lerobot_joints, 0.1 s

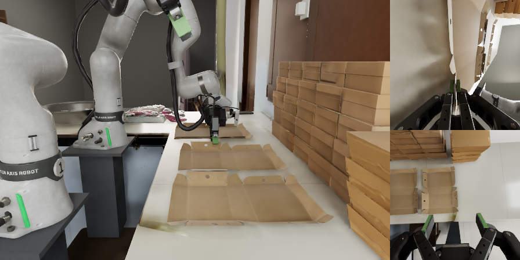R joints -4 -63 -8 -161 -3 126 -5, 344 -338 383, 46 0 -89, -1 -100 -1, 85. L joints 17 25 -5 -136 -66 121 70, 437 195 33, 1 -82 -58, 1 -58 82, 4. Camera 357 -843 340, 0 97 -24, 100 0 0
{"right_j1.pos": -3.6, "right_j2.pos": -63.2, "right_j3.pos": -7.5, "right_j4.pos": -161.4, "right_j5.pos": -2.8, "right_j6.pos": 125.8, "right_j7.pos": -5.3, "right_grip.pos": 99, "left_j1.pos": 17.0, "left_j2.pos": 25.4, "left_j3.pos": -4.7, "left_j4.pos": -136.1, "left_j5.pos": -66.1, "left_j6.pos": 121.5, "left_j7.pos": 70.0, "left_grip.pos": 4}

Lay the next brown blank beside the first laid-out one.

{"right_j1.pos": -3.6, "right_j2.pos": -63.2, "right_j3.pos": -7.5, "right_j4.pos": -161.4, "right_j5.pos": -2.8, "right_j6.pos": 125.8, "right_j7.pos": -5.3, "right_grip.pos": 99, "left_j1.pos": 17.1, "left_j2.pos": 25.1, "left_j3.pos": -4.6, "left_j4.pos": -136.6, "left_j5.pos": -66.1, "left_j6.pos": 121.5, "left_j7.pos": 70.2, "left_grip.pos": 0}
